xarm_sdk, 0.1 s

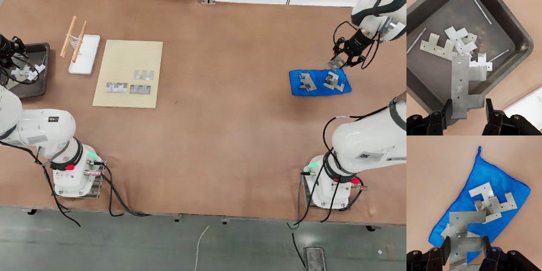R 477 -597 137, -6 21 -98, -75 -66 -9, 51. L 391 810 155, 17 2 -99, 86 -49 13, 51. Camera -285 1 1067, 37 0 -93, 4 -100 2
right.set_servo_cartesian([477.2, -596.9, 136.6, -174.8, 11.4, -47.8])
right.set_gripper_position(487)
left.set_servo_cartesian([391.3, 809.7, 155.1, 172.2, -5.7, 61.2])
left.set_gripper_position(490)

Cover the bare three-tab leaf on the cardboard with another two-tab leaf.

right.set_servo_cartesian([482.2, -562.5, 150.9, -167.5, 14.0, -39.4])
right.set_gripper_position(304)
left.set_servo_cartesian([395.6, 771.2, 178.5, 171.7, -4.9, 63.7])
left.set_gripper_position(304)
